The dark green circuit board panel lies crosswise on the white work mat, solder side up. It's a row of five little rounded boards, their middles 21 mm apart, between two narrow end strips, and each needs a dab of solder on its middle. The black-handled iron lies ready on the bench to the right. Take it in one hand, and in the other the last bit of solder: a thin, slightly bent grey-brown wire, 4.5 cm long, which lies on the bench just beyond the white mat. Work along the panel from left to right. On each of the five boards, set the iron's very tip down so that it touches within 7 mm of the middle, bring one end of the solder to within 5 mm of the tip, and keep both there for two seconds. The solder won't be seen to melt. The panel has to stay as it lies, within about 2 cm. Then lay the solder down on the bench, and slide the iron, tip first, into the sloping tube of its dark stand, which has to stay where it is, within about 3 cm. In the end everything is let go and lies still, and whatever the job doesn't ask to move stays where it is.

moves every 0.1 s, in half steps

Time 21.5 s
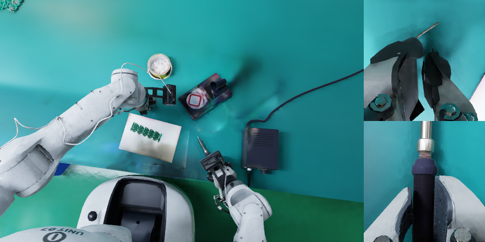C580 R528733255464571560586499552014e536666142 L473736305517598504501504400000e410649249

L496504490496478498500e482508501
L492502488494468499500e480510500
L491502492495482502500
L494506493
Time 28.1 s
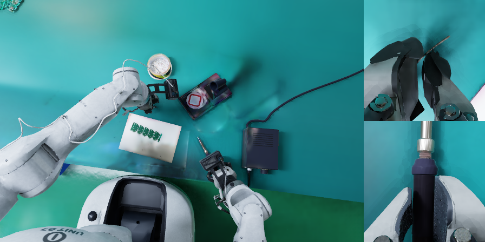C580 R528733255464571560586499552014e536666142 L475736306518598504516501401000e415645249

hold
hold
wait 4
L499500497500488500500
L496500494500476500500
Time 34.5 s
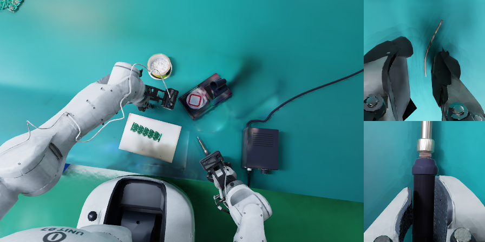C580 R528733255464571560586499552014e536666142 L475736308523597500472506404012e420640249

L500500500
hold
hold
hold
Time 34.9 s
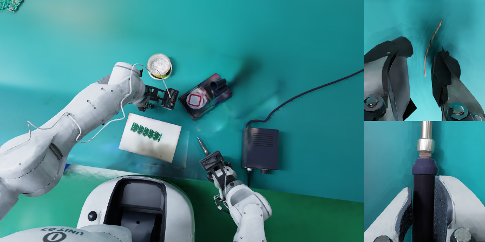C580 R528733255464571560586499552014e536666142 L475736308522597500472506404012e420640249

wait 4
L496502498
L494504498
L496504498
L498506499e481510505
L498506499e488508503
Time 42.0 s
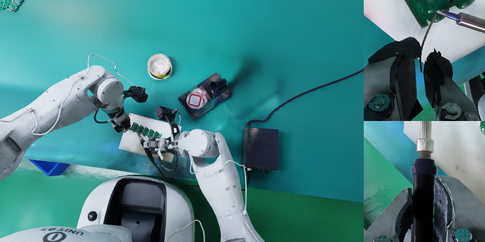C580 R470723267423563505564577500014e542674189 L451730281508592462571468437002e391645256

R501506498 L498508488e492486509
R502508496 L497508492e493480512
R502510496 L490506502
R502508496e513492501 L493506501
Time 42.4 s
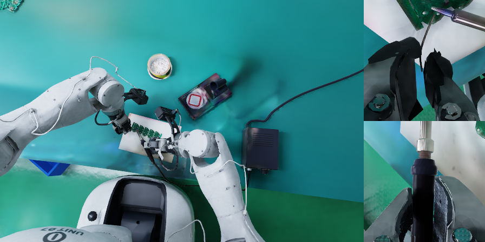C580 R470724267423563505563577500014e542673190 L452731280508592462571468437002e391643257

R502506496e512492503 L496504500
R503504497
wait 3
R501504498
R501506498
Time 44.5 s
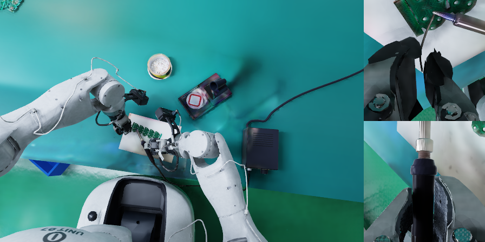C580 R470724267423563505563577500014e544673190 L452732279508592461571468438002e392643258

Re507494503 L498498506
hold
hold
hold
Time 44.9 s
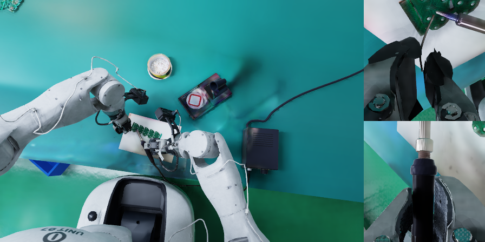C580 R470725266423563504563577500014e544672190 L452732280507592462571469437002e392642258

hold
hold
hold
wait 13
R501494503 L500496500
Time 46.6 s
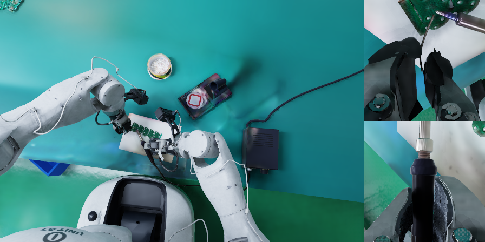C580 R470725266423563504563577500014e545672190 L452732280507592462571469437002e392642258

R500488504 L500490500
R507482503 L503488497
R511480500 L509488495
R517484496 L515492491e503484508
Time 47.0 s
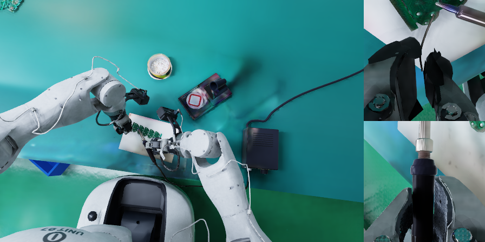C580 R472723267423564505564577499014e546671190 L453730279508592462571468437002e392641259

R517492492 L515498491e508482508
R514496493 L506502496
R506494496e517488501
R502496496e514488502 L503502497
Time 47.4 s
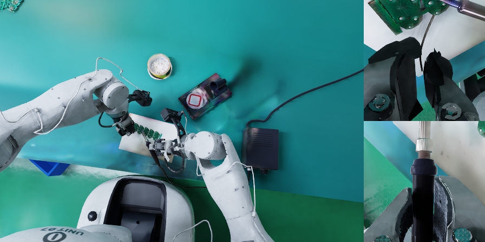C580 R475723266423564505564577499014e548670189 L455730278507592462571468437002e393639259

R502502496 L506504496
R500502496 L506506496
R502504496 L503508499e507488505
R500506496 L499508497e504486506
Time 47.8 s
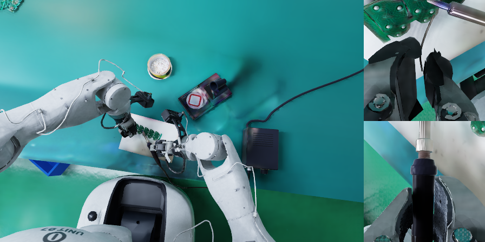C580 R475724265423564505564577500014e549669189 L457731277508592461571468437002e395638260

R499504497 L493504506
L497502503
hold
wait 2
R497492501 L499496502
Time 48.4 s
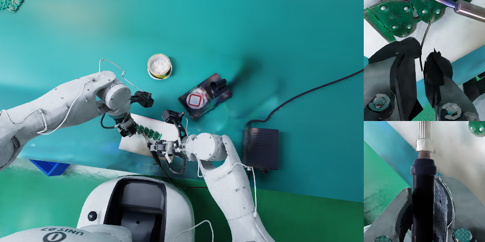C580 R475724265423564505564577500014e549669189 L456731277507592462571468437002e395637260

R495486502 L499490502500498500498
R494482504 L500488500
R493480506 L500490500
R496486505 L500496500
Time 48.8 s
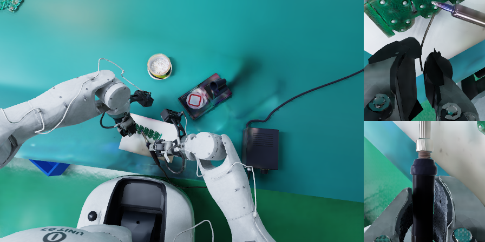C580 R475723265423564504564577499014e549669189 L456730277507592462571469437002e394636260

R497492501 L498500499e502488505
R498500499 L498504499e505488504
R499504497 L494508504
R501504498 L497508501
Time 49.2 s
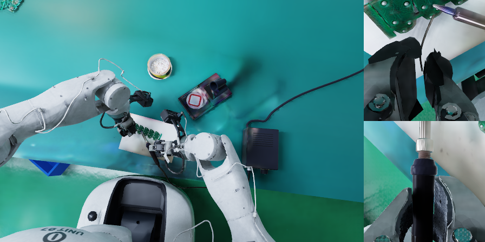C580 R474723265423564504564577500014e549669189 L456730278508592462571468437002e395635261

R501506498 L500506500
R503508499 L501506498
R503506499e507494503 L499506497
Re507494503 L499504497
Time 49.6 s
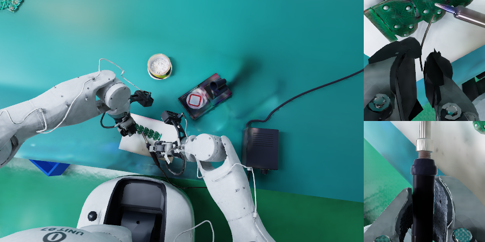C580 R475725264423563505563577500014e549669188 L456731278508592462571468437002e396635261

Le501492503
Le501492503
L497500503
hold
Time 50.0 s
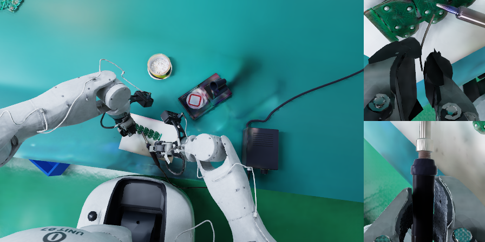C580 R475725264423563505564577500014e550669189 L456731278507592462571469437002e396635261

hold
hold
hold
hold
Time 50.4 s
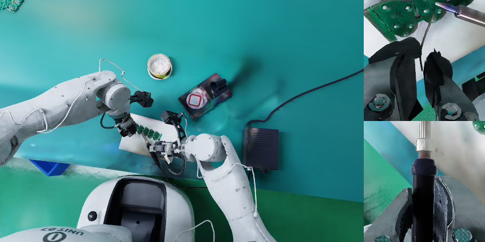C580 R475725264423564505564577500014e550668189 L456731277507592462571468438002e396635261

hold
hold
R499502502 L502502501
R499504502 L506504501
R497504501 L504506500
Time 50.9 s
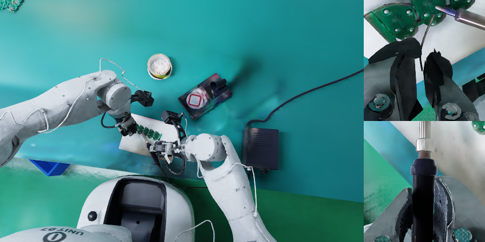C580 R475725264423564504564577500014e550668189 L457731278508592462571469437002e397635261

L503506497
L499504497
L500502496
L499502497
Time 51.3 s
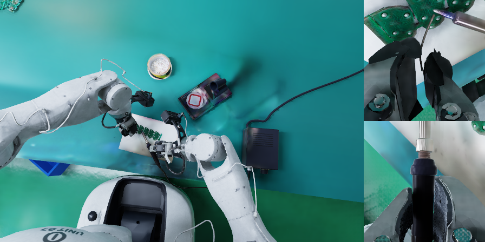C580 R475725264423564504564577500014e550668189 L457732278508592462571469437002e397635261

hold
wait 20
R497496503 L500496500
R496488505 L500490500
R503484503 L505488498
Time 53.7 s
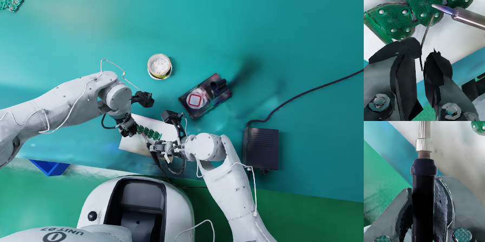C580 R475724265423564505564577499014e550668189 L457731277507592462571469437002e397635261

R509480499 L512486498
R514486493 L516490494
R513492490 L518494494
R511496489 L515498496
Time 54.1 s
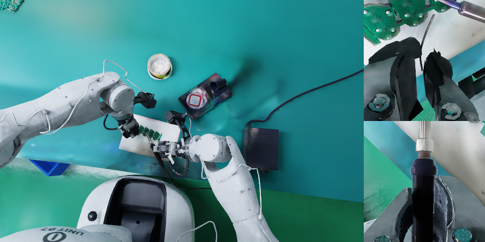C580 R479723264424564505564576499014e552667188 L459730276507592462571469437002e398634261

R505496493 L509498499
R501500494 L507502499e507490503
R498502495 L508504497e510490502
R498504495 L503504503
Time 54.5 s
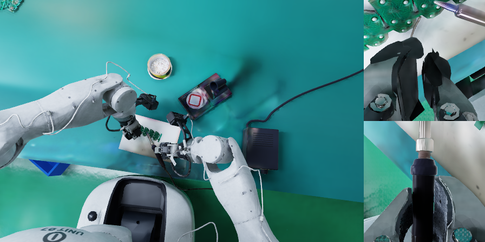C580 R479723263423564505564577500014e552666187 L460731275507592461571468438000e400633261

R500506496 L502502505
R500508496 L503502503
R500500500 L500500500
R500500500
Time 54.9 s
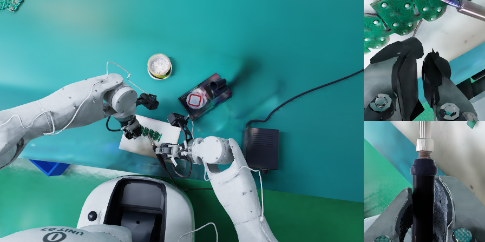C580 R480725262423564505564577500014e552667186 L461731275507592462571468437000e400633261

hold
hold
hold
R497494497 L497498501516502498514
R495488496 L494498499532504496513
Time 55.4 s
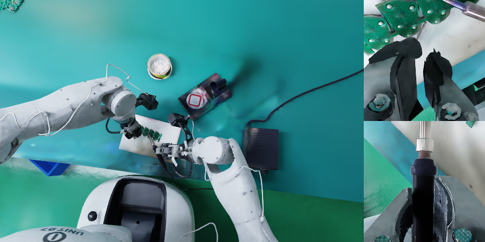C580 R480724262423564505564577500014e553666186 L460731276508595470571473435006e396632262

R496484494 L487502490544508495510
R493484495500500500490 L486508487549508493500
R495490496 L488510482546508494500
R494494498 L494510484542508494500
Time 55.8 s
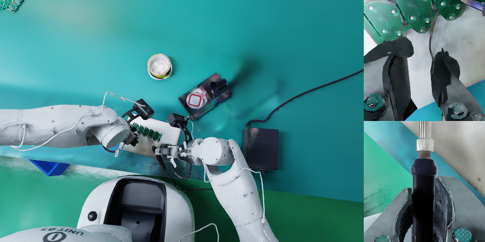C580 R480722261424564505564576499014e553666185 L458733276512599505568495427011e385628264

R498496499 L497508486523506497500e483514495
R497496501 L498508490507502499500e489516495
R496496500 L501506494
R496498498
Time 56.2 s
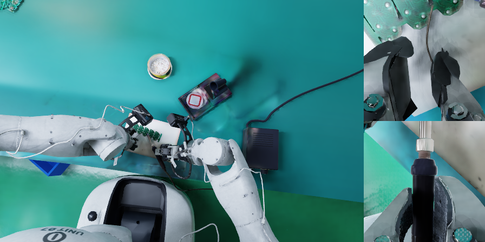C580 R480722261424564505564576499014e553666185 L458734274513598512567500426011e383630264

R498498499
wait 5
L504500502506494496500
L507500503509488493500
L507500499508486491500
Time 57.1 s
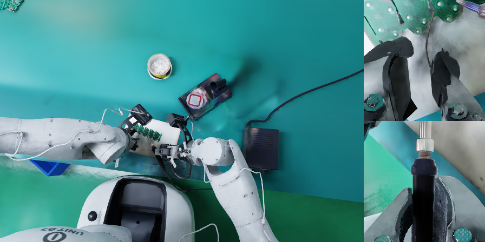C580 R480722261423564505564577499014e553666185 L459734275516597517571501430011e382631263

L509500499509484489500
L503502497505492493500
L502502494
hold
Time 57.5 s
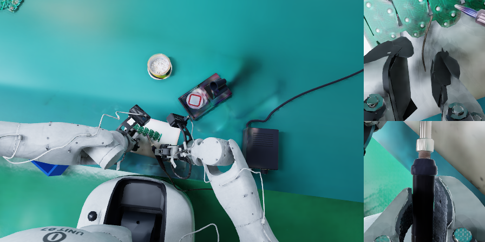C580 R480722261423564505564577499014e553666185 L460734275519596521575500433011e380634262

hold
L501500498
L502504496
L501506498
L500508500
L501510503
L502510501
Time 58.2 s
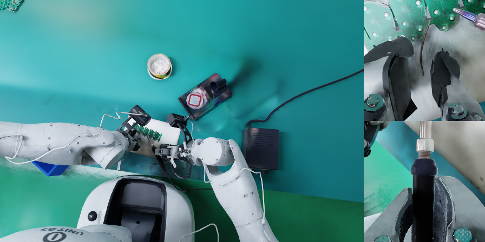C580 R480722261423564505564577499014e553666185 L460735275519596521575500433011e380635262

L500510500
L498508499
L496506498499500502495
L496504498499500502495
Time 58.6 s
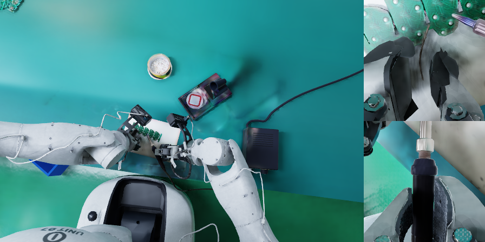C580 R480722261423564505564577499014e553666185 L460736275519596522574500433008e381635262

L495504496497500501495
L495504496497498501495
L494504498
L496504498
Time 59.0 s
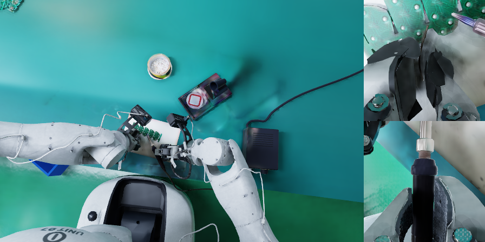C580 R480722261423564505564577499014e553666185 L460736275519596521575500434003e381635262

L496504498
L496504498
L496502498499500502505
L496502498
L496502498
L496502498
L500500500
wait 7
L500496500496500500500
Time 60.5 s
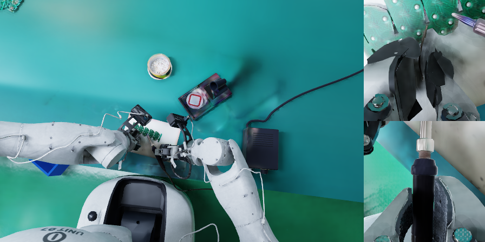C580 R480722261423564505564577499014e553666185 L460736275518596520575500434003e381634262

L500492500490502502500
L500486500479504508500
L502480505470504513500
L506476511466504514500
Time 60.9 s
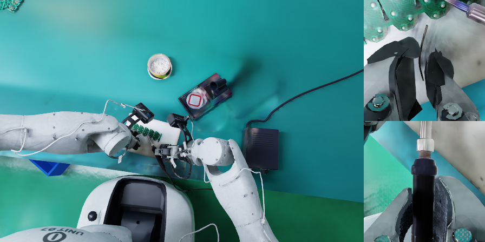C580 R480722261423564505564577499014e553666185 L460734272511599500573492432003e386631263

L504476510461504514500
L504482510462504517500
L504486510463504515500
L506490507469502513500
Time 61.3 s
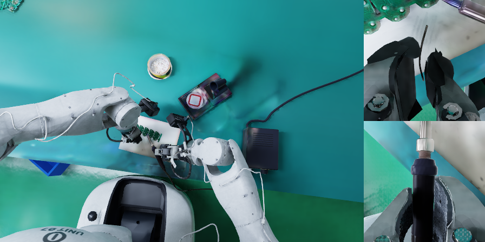C580 R480722261423564505564577499014e553666185 L460731272499596471571480433003e398631262

L502496505473500512500
L504500502486500507500
L503502503
hold
